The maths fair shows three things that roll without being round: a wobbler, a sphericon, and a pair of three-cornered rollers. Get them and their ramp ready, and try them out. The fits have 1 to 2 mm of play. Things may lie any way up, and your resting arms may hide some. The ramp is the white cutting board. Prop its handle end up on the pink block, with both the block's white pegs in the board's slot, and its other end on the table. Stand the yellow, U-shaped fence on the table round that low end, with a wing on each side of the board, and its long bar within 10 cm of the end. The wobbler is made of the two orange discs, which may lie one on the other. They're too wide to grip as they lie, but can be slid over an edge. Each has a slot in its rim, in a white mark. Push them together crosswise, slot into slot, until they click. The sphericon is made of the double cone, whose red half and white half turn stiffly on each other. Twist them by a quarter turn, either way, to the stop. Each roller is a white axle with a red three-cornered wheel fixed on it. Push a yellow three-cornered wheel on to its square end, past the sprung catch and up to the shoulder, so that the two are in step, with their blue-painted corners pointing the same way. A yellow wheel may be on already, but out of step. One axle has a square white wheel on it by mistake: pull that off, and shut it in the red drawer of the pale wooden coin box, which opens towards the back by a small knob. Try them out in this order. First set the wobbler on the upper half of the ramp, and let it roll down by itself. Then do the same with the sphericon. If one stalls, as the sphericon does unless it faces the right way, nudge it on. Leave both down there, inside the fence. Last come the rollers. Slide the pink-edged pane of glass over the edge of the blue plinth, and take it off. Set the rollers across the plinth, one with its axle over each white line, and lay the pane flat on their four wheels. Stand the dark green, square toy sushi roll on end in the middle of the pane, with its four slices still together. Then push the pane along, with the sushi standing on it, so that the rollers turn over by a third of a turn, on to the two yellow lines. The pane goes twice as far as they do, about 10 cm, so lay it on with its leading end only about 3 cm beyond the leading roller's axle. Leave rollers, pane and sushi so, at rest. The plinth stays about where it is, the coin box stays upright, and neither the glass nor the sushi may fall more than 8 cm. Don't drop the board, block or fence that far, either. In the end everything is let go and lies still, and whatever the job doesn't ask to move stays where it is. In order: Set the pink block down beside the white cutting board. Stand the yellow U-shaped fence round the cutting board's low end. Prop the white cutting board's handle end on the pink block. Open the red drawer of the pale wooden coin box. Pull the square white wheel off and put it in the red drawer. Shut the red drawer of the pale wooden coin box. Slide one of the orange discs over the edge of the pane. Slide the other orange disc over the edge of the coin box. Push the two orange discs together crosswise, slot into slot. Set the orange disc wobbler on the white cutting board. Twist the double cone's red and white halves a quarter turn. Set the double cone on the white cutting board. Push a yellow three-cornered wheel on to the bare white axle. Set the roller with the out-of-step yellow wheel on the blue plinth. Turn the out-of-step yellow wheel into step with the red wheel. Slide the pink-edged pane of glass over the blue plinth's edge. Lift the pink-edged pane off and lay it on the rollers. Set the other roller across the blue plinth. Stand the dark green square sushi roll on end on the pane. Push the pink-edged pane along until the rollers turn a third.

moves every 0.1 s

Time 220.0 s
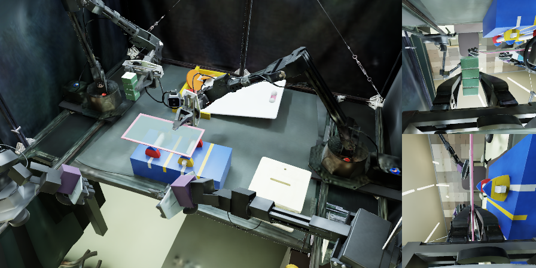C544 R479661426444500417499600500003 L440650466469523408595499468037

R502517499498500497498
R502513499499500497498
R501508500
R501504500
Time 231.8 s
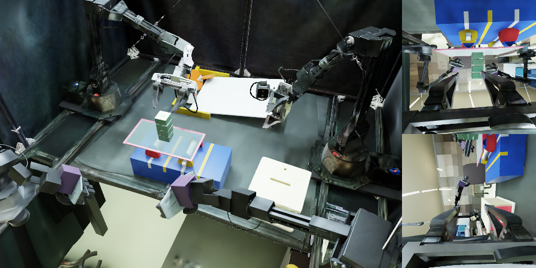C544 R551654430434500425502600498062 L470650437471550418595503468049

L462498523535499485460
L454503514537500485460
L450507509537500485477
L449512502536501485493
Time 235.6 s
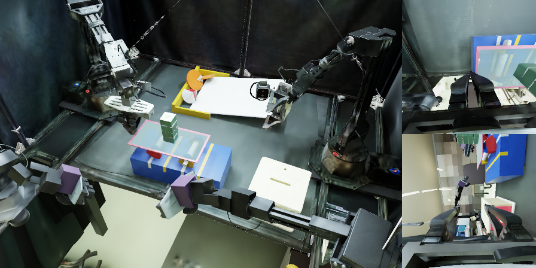C544 R551654430434500425502600498062 L446670428500600499595499470000

L514499498
L514499498
L514499498
L514499498
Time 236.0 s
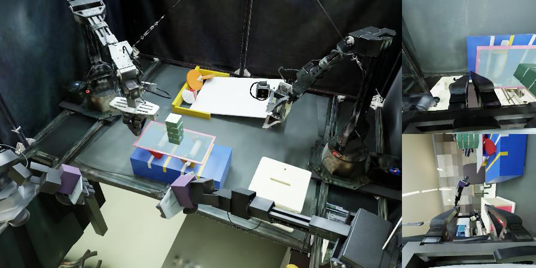C544 R551654430434500425502600498062 L451670426500600499595499470000

L514498498
L514498498
L514498498
L514498497
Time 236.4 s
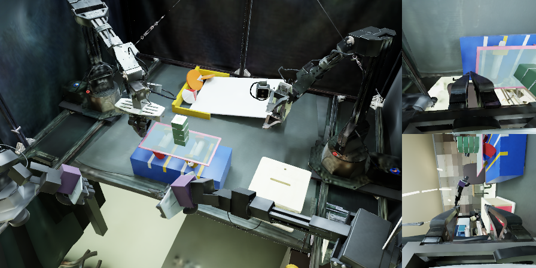C544 R551654430434500425502600498062 L455670425500600499595499470000

L513499498
L514498498
L514498498
L513498499
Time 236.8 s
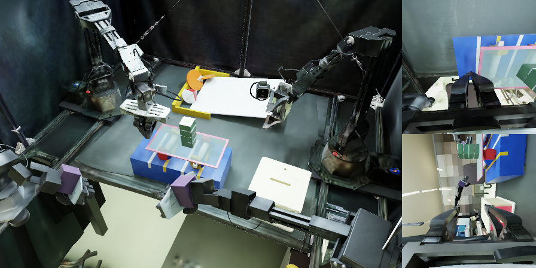C544 R551654430434500425502600498062 L459670424500600499595499470000

L512498499
L510497499
L509498499
L509497500
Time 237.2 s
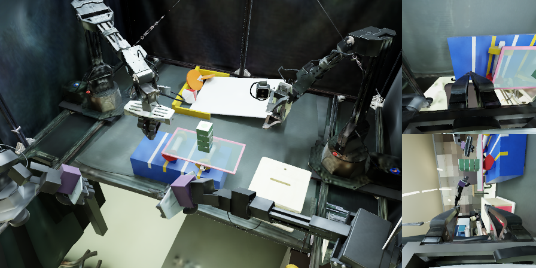C544 R551654430434500425502600498062 L462670422500600499595499470000

L509497500
L508497500
L507497501
L505496501
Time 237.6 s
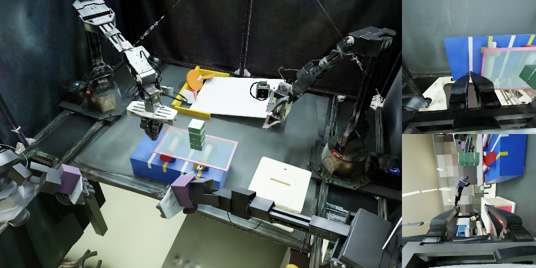C544 R551654430434500425502600498062 L464670422500600499595499470000

L503497502
L502497502
L502497502
L502497502
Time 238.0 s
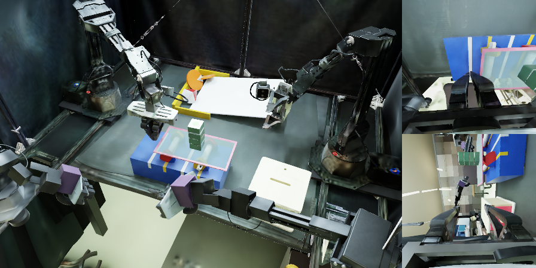C544 R551654430434500425502600498062 L465670422500600499595499470000

L501497502
L501497501
L500497500
L500498500
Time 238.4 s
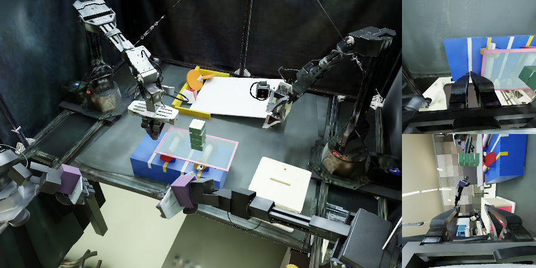C544 R551654430434500425502600498062 L465670422500600500595500470000

L500498500
L500498500
hold
hold
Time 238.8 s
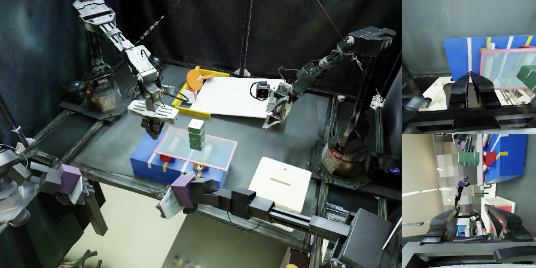C544 R551654430434500425502600498062 L465670422500600499595499470000

hold
hold
L497500501
L494500502
L488498505
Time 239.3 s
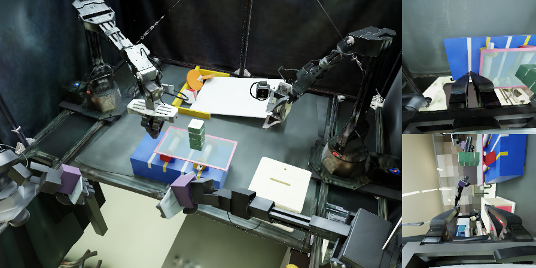C544 R551654430434500425502600498062 L465669423501600498595498470000

L481498507
L477488507
L475479506
L476469506
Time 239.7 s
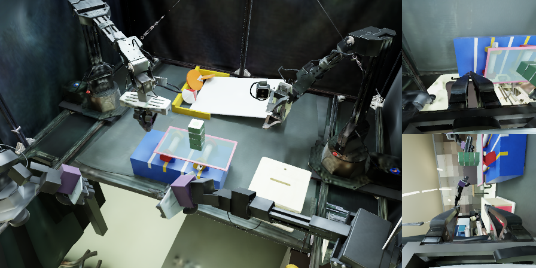C544 R551654430434500425502600498062 L459662425501600498596498470000

L479464505
L486469502500501501540
L490476500500501501540
L493489499500501501540
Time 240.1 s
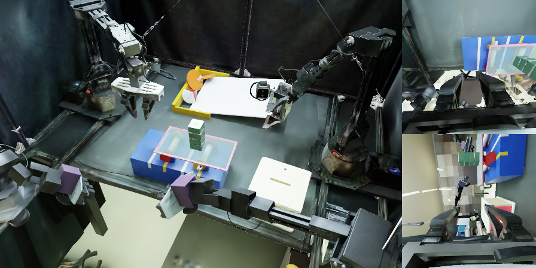C544 R551654430434500425502600498062 L455652427501600498595499470036

L495496498501501500533
L496501497501501500520
L496501497501501500508
L497502498
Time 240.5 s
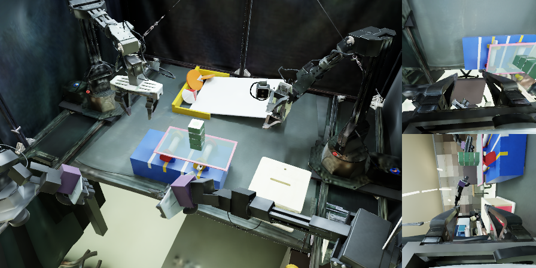C544 R551654430434500425502600498062 L455651427500600498595499470062

L497502497
L498502498
L498502499
L500502499
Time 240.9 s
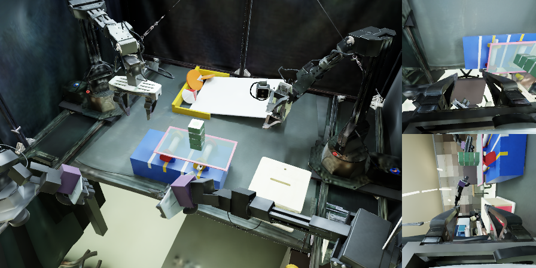C544 R551654430434500425502600498062 L454651426501600498595499469062

L500502499
hold
hold
hold
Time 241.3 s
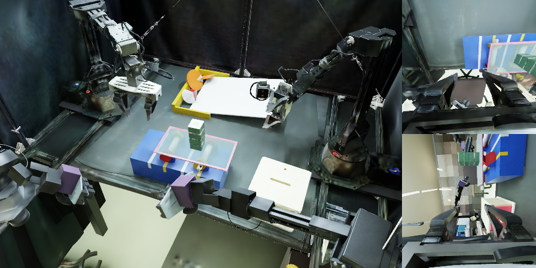C544 R551654430434500425502600498062 L454651426500600499595499469062

hold
hold
hold
hold
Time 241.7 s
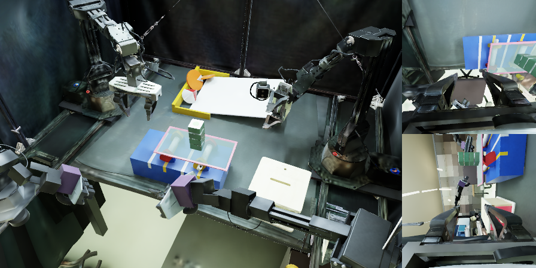C544 R551654430434500425502600498062 L454651426500600499595499469062

hold
hold
hold
hold
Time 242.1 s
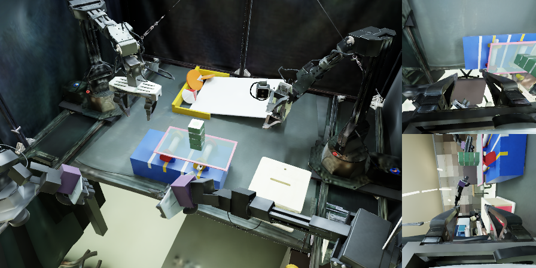C544 R551654430434500425502600498062 L454651426500600499595499469062

hold
hold
hold
hold
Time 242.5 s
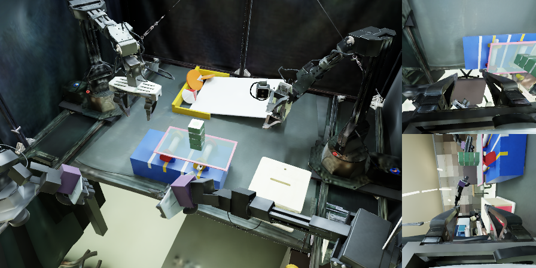C544 R551654430434500425502600498062 L454651426500600499595499469062

done
